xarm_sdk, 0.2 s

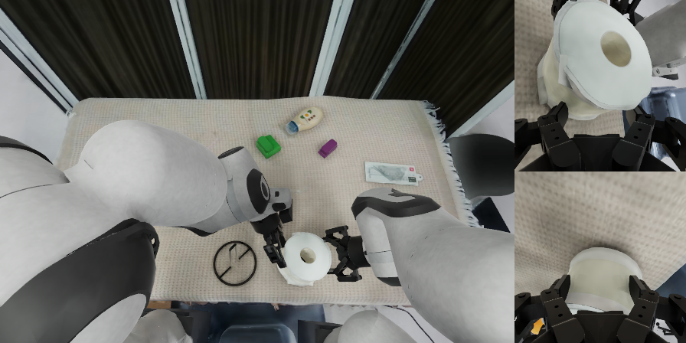R 241 -182 69, 1 56 -83, -94 -27 -19, 68. L 236 -64 75, -52 -45 -73, -82 4 57, 68. Camera 90 -2 858, 45 3 -89, 8 -100 1
right.set_servo_cartesian([240.6, -182.1, 68.6, -167.1, 31.6, -67.3])
right.set_gripper_position(678)
left.set_servo_cartesian([235.8, -64.4, 75.4, 142.1, -23.1, -75.8])
left.set_gripper_position(678)

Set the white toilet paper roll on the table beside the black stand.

right.set_servo_cartesian([251.8, -185.1, 72.0, -165.6, 35.3, -64.4])
right.set_gripper_position(848)
left.set_servo_cartesian([238.5, -52.5, 73.3, 141.3, -23.5, -75.5])
left.set_gripper_position(848)
